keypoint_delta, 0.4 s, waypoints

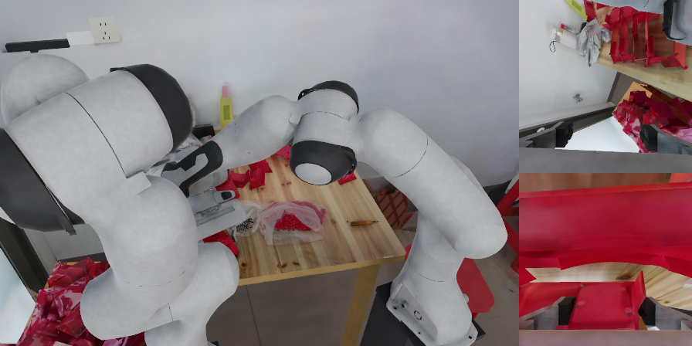R -114 835 734, 35 75 -57, 85 1 53, 68. L -378 639 698, -38 74 56, 44 67 -60, 78. Camera 887, 0 62 79, 100 0 0

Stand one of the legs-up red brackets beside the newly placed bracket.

R498511501503499503493501496 L499499500504504497500500503
